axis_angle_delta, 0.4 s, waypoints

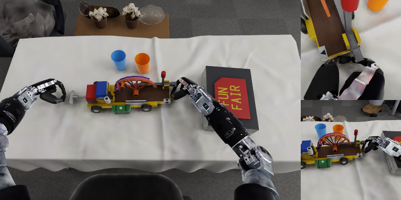R 499 -120 13, 18 54 -82, 95 -32 0, 0, tips 27 31 139, 16 53 137, 2 26 75, -14 30 76, -32 34 79. L 482 323 19, 2 -65 -76, 100 2 1, 0, tips -16 37 136, -5 62 132, 6 33 70, 22 35 69, 39 39 69. Camera 112 -23 772, 42 0 -91, -1 -100 0

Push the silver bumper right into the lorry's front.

right position: 0.0 0.0 0.0; rotation: -0.35 -0.63 -0.69 0.1; thumb: 0.0 0.0 0.0; index: 0.0 0.0 0.0; middle: 0.0 0.0 0.0
left position: 0.0 -1.2 -0.4; rotation: 0.22 0.28 -0.93 0.2
